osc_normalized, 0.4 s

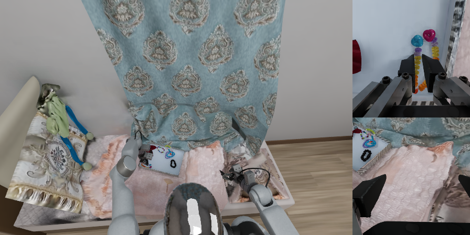R 413 -315 275, 77 25 -58, 30 -95 -2, 98. L 602 234 29, -10 -18 -98, -97 23 6, 14. Camera -69 42 1345, 66 -4 -75, -7 -100 0

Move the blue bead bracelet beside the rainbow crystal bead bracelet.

[0.000, 0.000, 0.000, 0.000, 0.000, 0.000, -1.00, -0.001, 0.014, 0.073, 0.000, 0.004, -0.001, 0.73]
